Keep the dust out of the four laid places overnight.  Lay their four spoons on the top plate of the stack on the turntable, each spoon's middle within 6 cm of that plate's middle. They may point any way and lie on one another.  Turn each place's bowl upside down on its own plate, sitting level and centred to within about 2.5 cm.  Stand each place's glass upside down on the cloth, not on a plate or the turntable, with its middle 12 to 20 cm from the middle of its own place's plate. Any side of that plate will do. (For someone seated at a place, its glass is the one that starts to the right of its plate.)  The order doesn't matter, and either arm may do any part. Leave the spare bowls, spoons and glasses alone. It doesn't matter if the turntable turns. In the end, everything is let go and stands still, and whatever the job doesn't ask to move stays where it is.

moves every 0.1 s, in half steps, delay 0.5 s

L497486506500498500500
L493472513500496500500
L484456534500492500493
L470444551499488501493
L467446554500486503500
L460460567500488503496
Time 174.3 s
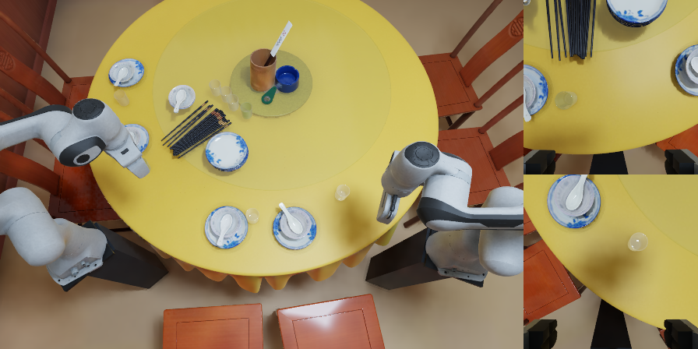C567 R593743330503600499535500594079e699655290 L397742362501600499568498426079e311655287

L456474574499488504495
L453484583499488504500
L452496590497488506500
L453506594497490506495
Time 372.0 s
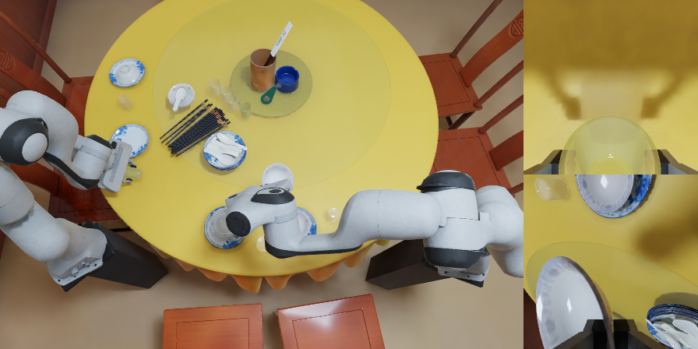C567 R503754344522574563408538488004e605680296 L369809379550586493513500599050e354659342

R561440440520506528496 L504508504500500508500
R561444445519506524496 L503502500500500511500
R561440443517506525496 L500496500502500521500
R561438443517504528496 L501492499503498531500
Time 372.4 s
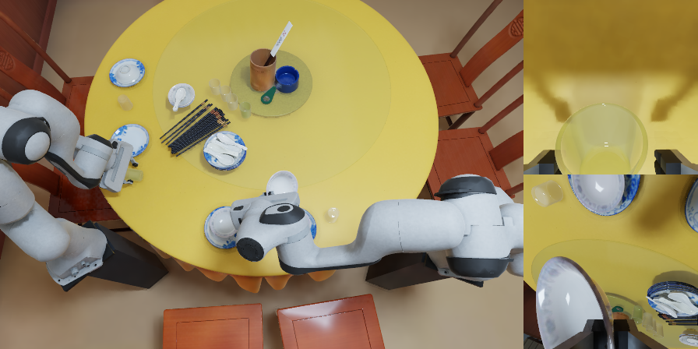C567 R505745334515568572404526495004e611673291 L370810380552585494512500599064e355659343

R557444450516504527496 L504490499502498533500
R559442448516502529496 L508486497503498537500
R557440447515502531496 L507482496505498541500
R555448455513502527496 L504480496505498538500
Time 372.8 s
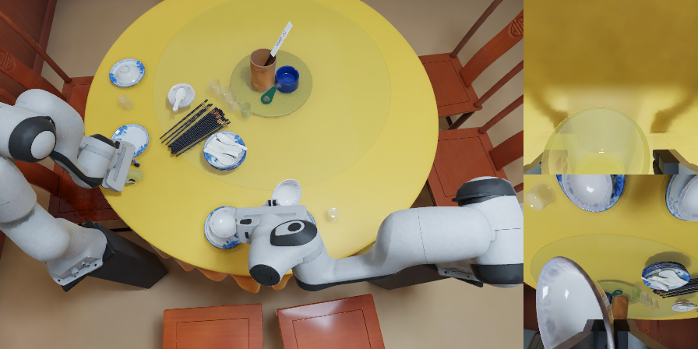C567 R508735325507561579401512500004e618667287 L371812381550586494513500599061e357661345

R553444454513500530496 L504478499505498538500
R552442453513498532496 L501478499506498540500
R549450461512498528496 L500480497506498534500
R549446458512496531496 L498482493508498535500
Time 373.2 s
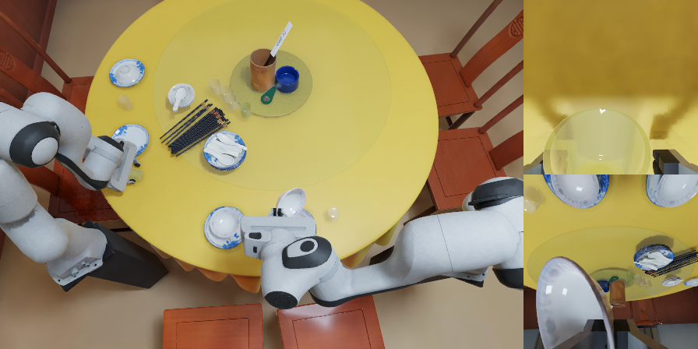C567 R510727317500554584400497502004e624664286 L371813381539592495513500599061e359661343

R547442454510494535496 L497484492508498538500
R543454464509494528496 L496486493508498532500
R543448464509492531496 L496488493508496532500
R540440464510492535496 L496490496509496534500
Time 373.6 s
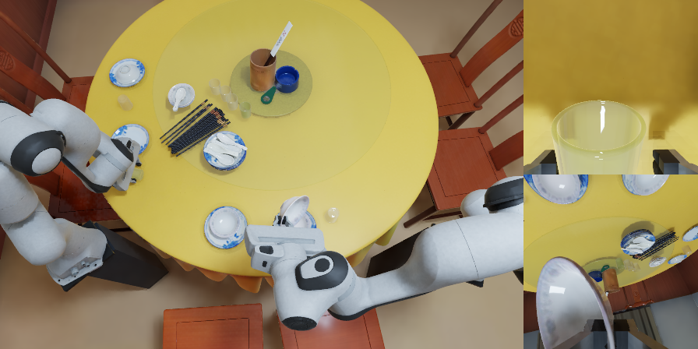C567 R513716308490546588403477500004e631660285 L372812382519598496513502599061e364661340

R539454474509494528496 L494490497509496528500
R536450477507492530496 L500492494510498530500
R532450481507490530496 L500494492509498528500
R530456487507490527496 L500496492507498527500
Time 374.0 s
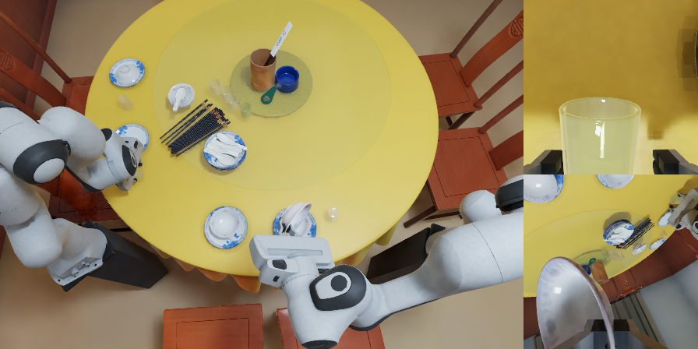C567 R514708301481538590408462496004e635657285 L373811381505600497513503599061e367661337

R527460493507490524496 L501496493507498527500
R525468497507492521496 L500498494507498527500
R523474500507492518496 L501498499506498525500
R523480503506494514496 L504498501506498523500
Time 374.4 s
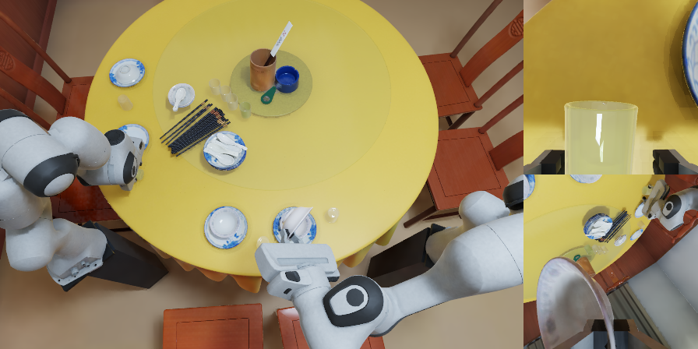C567 R515697295470529591417445490004e640655287 L372810382489599500513502599061e375662330

R523486503504494513496 L504498501507498518500
R524492501503494508496 L503496503506498514500
R523494503502494507496 L504496501507498518500
R523494503503494506496 L504496501507498524500e547536437
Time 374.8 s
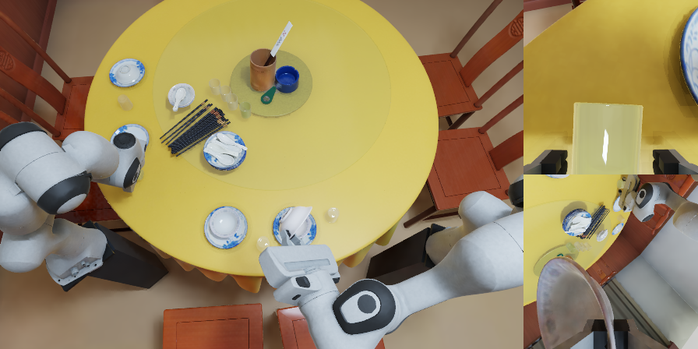C567 R514689293463520591426434484004e642654288 L372810381477597501513502599061e382665322

R520492505504494507496 L507498501507498530500e554548424
R520496505503494506496 L507498501509500528500
R523502505500494503496 L506498503509500523500
R524508504 L503496506509500514500
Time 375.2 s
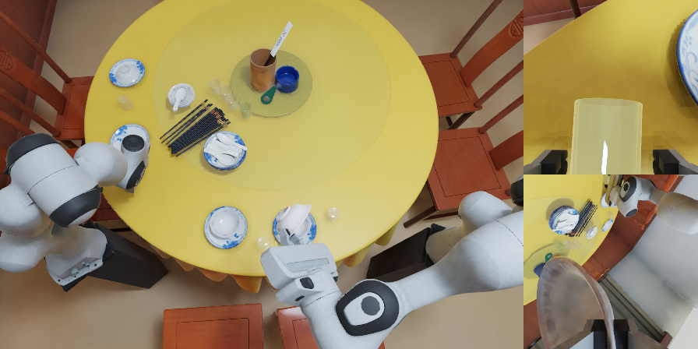C567 R513686293460515591431430481004e643654288 L372811381469595502513502599061e388669316

R526510505 L501492504507498507500
R524510504 L501490504504498504500
R524510504 L503488500
R521510504 L506490497
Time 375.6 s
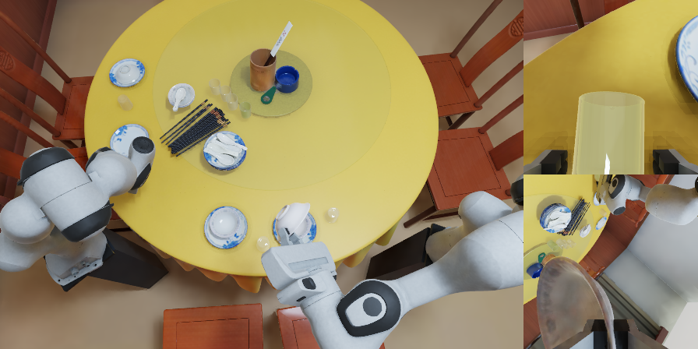C567 R513683293459511590435427479004e643654289 L373812380459591503512503599061e394673310

R517510503 L507494496
R511510503 L506496494
R504508501 L503498494
R499504501 L500498494
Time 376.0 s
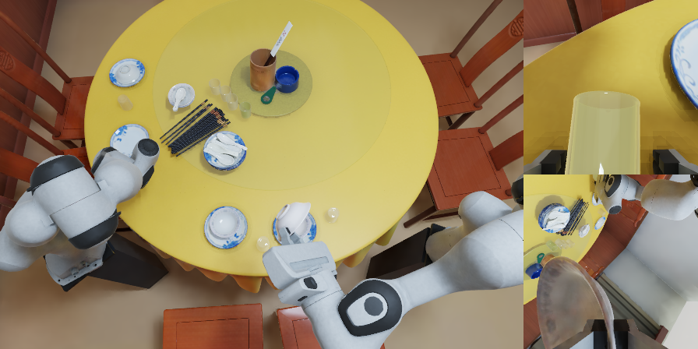C567 R513683293458511590436426479004e644653289 L372812381455589505513501599061e397677307

R496502499 L499500496
R493498499 L499500496
R493498499
R494498500
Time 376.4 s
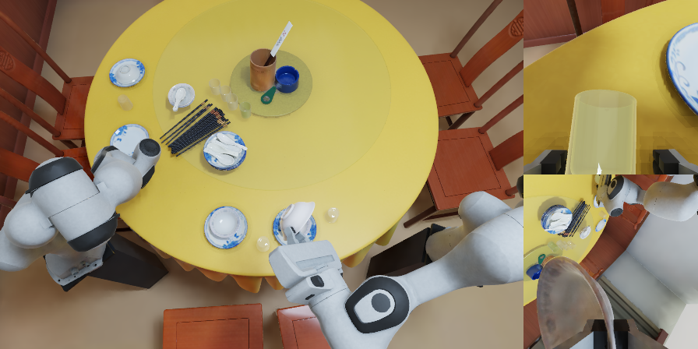C567 R516684294456512589435427478004e647652292 L373811381454589506512500599061e397676306

R494498500
R494498500
R494498500
R494498500
R494498500
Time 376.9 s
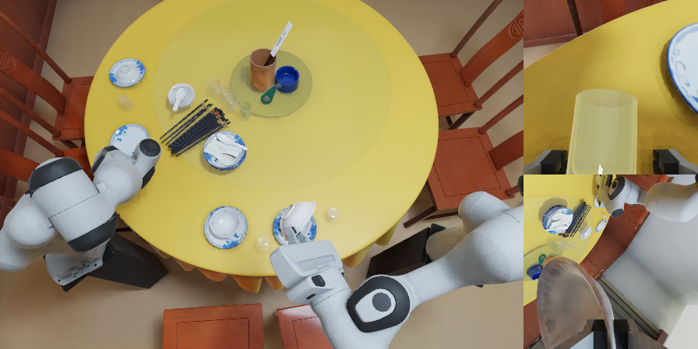C567 R517684294456512589435427478004e647652292 L373811381454589506512500599061e397676305

R496498499
R496500499
R496500499
hold
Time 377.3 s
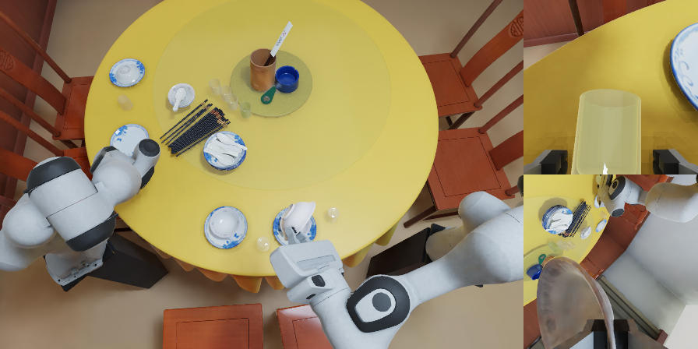C567 R517684294456512589435427478004e647652292 L373811380454589505512501599061e396676305

hold
hold
L503504503503500514500
R501500504 L503506503505500527500
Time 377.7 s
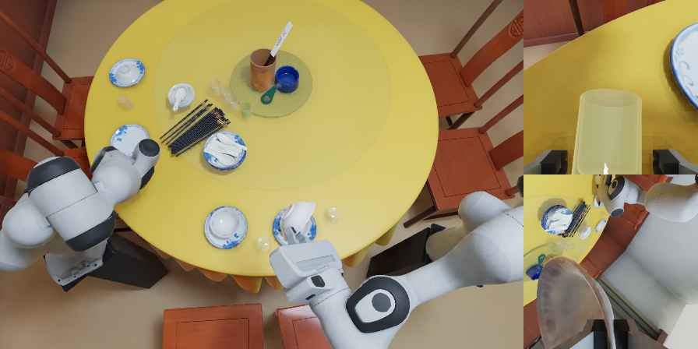C567 R516684293456512589435427478004e647652292 L373811380454589505512501599061e396675306

L504508501505500532500
L506508506509500534500
L503506511510502527500
L502504513509500520500
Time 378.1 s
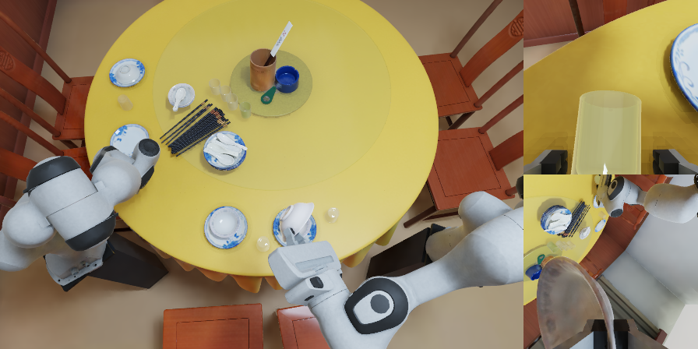C567 R516684293456512589435427478004e646652291 L373811380454589505512501599061e396675306

L499500513506500514500
L499500510506498511500
L500498508504498510500
L502500507504500507500
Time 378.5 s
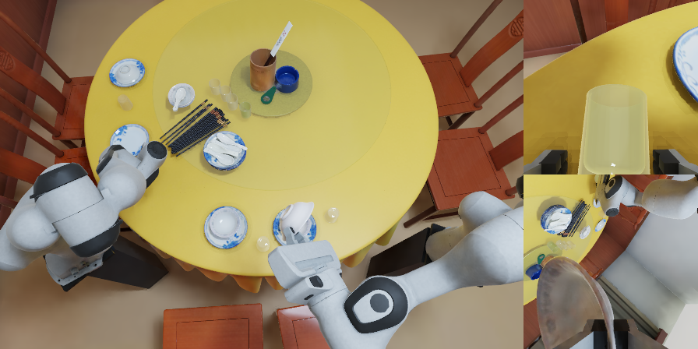C567 R516684294456512589435427478004e646652291 L374812379446584504512503599061e399679303

L501500504503500506478
L501500501503500503478
L500500500501500501491
L500500500500500500495
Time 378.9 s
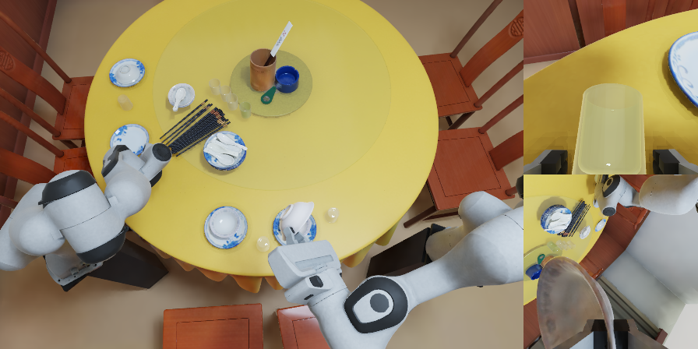C567 R516684294456512589435427478004e646652291 L373812380443582506512502599061e401682300

L499500499499500499495
L499500499499500499495
L499492499499500496505
L500486497497500494500
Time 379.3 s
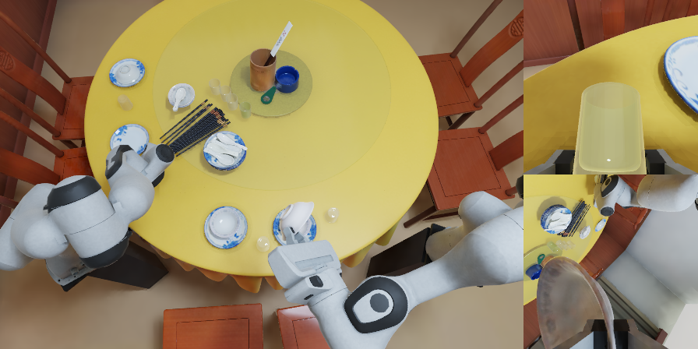C567 R516684294456512589435427478004e646652291 L374812381440579507512500599045e403685298

L500476497493500485500
L501466493488502475500
L503464486481504459500
L503464480477504447500
L501468476475504437500
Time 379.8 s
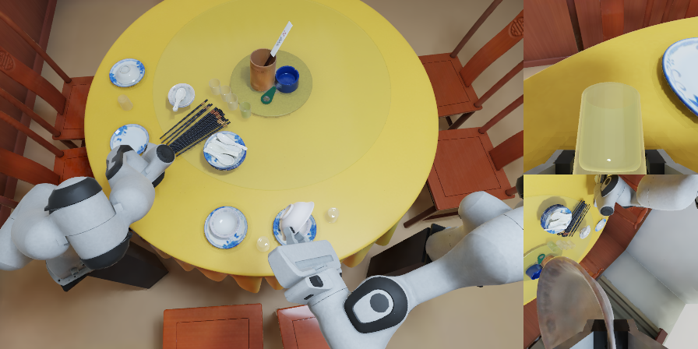C567 R516684294457512589435427478004e646652291 L373812381439579508512499599045e403685297

L502472475472504431500
L504474476472504428500
L507476476475504428500
L511476477478504425500
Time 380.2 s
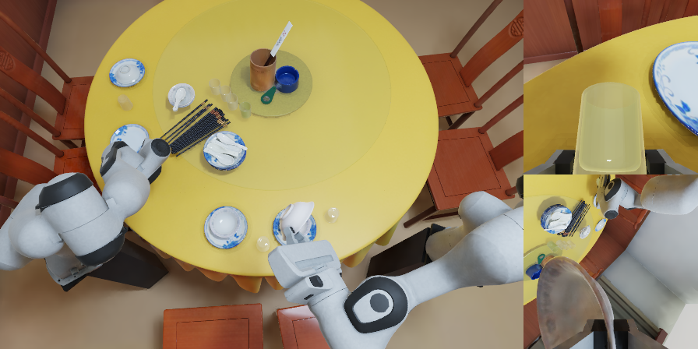C567 R516684294457512589435427478004e646652291 L373807383445583506513501599045e399680300

L515476479482506427500
L517478480485506427500
L515476484488506429500
L513478490491506432500
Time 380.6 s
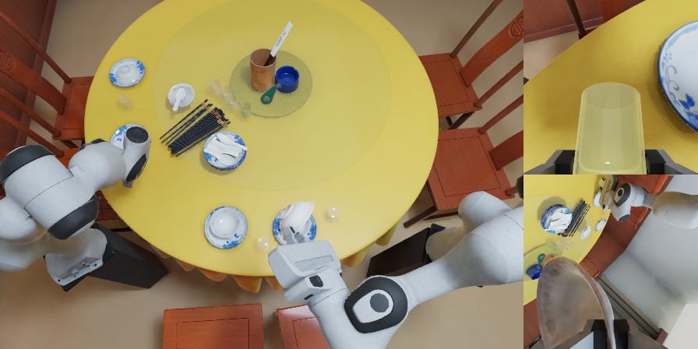C567 R516684294457512589435427478004e646652291 L372804382467594497516509598045e385666311

L510480490492508434500
L511484491492508434500
L511486497493508435500
L511488503495506436500
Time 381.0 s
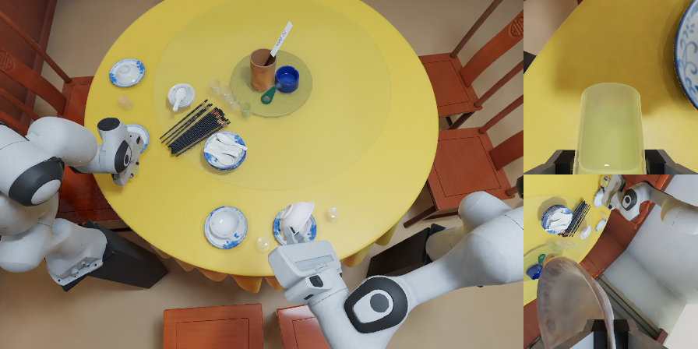C567 R516684294457512589435427478004e646652291 L372803380497599486520515597045e367657324

L509492506496504438500
L506502508499504441500
L502510510499504443500
L499520510501504445500
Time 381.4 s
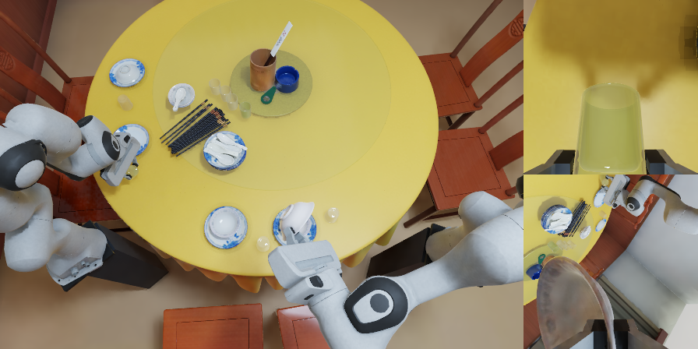C567 R516684294457512589435427478004e646652291 L372802378527594478526515595045e358655329

L499526510501504448500
L497526511501502465500
L499528510502502475500
L502528510503502480500
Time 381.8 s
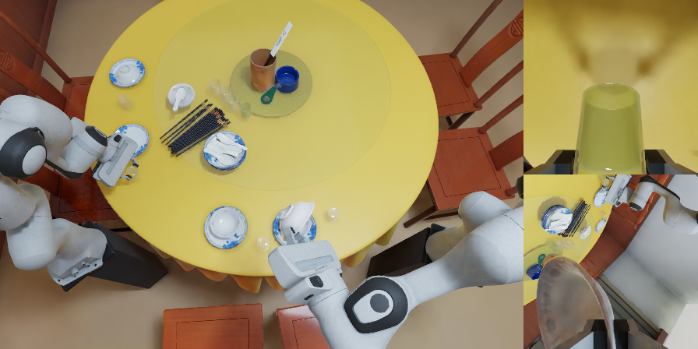C567 R516684294457512589435427478004e646652291 L374800377552581474531511595045e356655333

L506524508503502480500
L503524508504500484500
L502522510505500489500
L502516510506498494500
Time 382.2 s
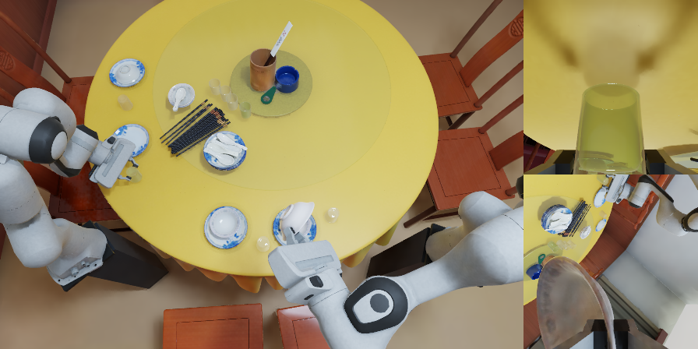C567 R516684294457512589435427478004e646652291 L373801377572563471534505594045e362662344

L500514508506498497500
L502514507507498498500
L502514507507500498500
L500514506507500498500
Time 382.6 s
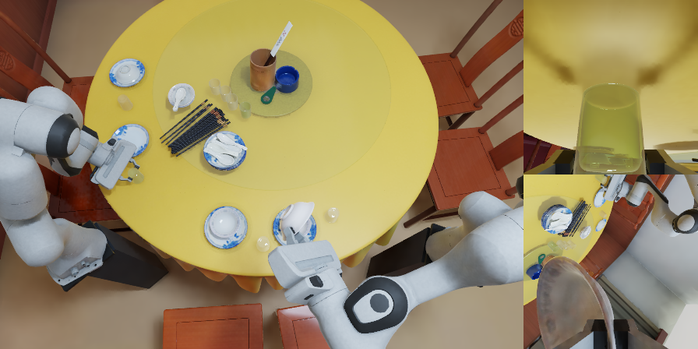C567 R516684294457512589435427478004e646652291 L374804377576558469535504594045e365667349

L500514506507500498500
L499512504506500500522
L499512504506500500522
L499512504504500501515
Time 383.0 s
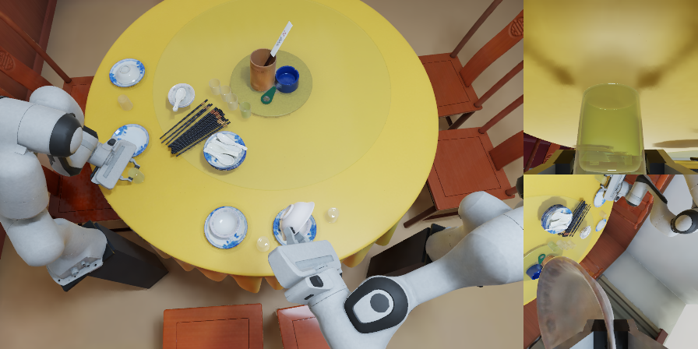C567 R516684294457512589435427478004e646652291 L374804377577556470535503594045e365668351

L497508506
L499502504
L499496504
L499494501
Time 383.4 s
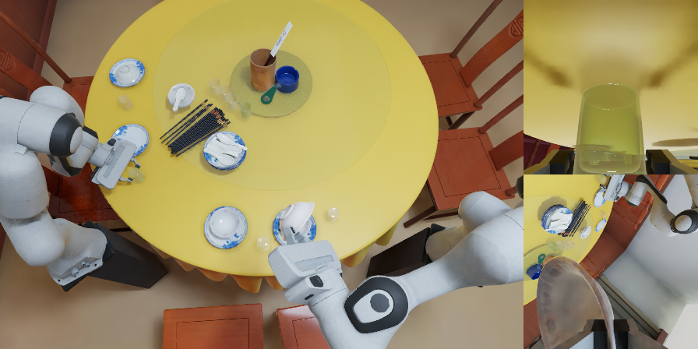C567 R516684294457512589435427478004e646652291 L374805378578555470535502594051e365668351

L500494500
L501494499
L501494499
L501494499
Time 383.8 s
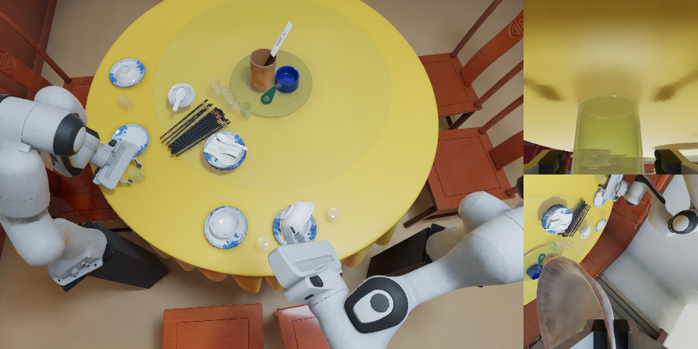C567 R516684294457512589435427478004e646652291 L374807378577556471535501594064e366669352

L501494499
L501494499
L501494499
L500496497
L500496497
L499498496
L499498496
L499500496
